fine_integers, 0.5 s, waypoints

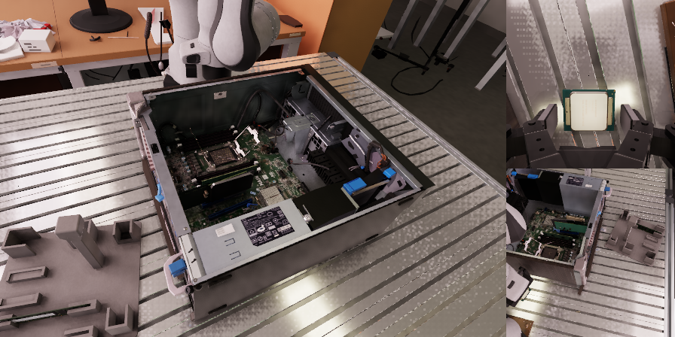R 145 80 21, -1 -1 -100, -97 -23 1, 60. Camera 796 146 525, -66 7 -75, -3 99 12
14484,7953,2149,24588,-19408,11,5952

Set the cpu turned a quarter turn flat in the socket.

14494,8083,1275,24621,-19406,3,6000
